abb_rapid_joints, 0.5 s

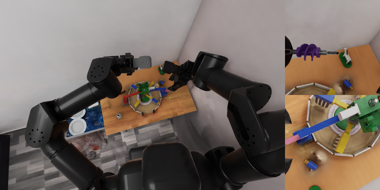R joints 15 -177 -5 -113 -114 8 41, 445 -151 173, 11 26 -96, 94 -35 2, 52. L joints -116 36 -90 -106 33 56 -53, 549 39 269, 43 -34 -84, -87 10 -48, 5. Camera 163 52 908, 31 -4 -95, -15 -99 -1
T_ROB_R: MoveAbsJ [15.2,-176.7,-4.9,-113.3,-114.5,7.5,41.2], vmax, fine, tool0;
T_ROB_R: g_MoveTo 51.9;
T_ROB_L: MoveAbsJ [-115.9,35.8,-89.6,-105.6,33.1,56.3,-53.4], vmax, fine, tool0;
T_ROB_L: g_MoveTo 5.0;

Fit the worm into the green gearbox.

T_ROB_R: g_MoveTo 52.3;
T_ROB_L: MoveAbsJ [-117.5,34.8,-88.0,-112.3,36.9,71.0,-49.6], vmax, fine, tool0;
T_ROB_L: g_MoveTo 0.0;
